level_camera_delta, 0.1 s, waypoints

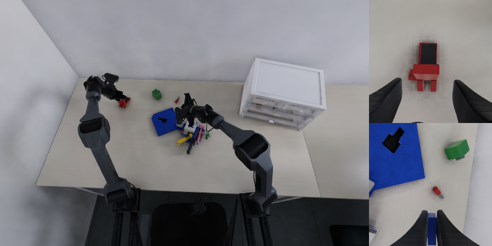R -15 849 524, -42 71 56, -13 -66 74, 7. L -383 878 625, 13 92 36, 93 1 -36, 51. Camera 992, -1 89 46, 100 1 0

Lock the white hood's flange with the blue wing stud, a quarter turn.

R515520505479516505493 L498506501500500500501
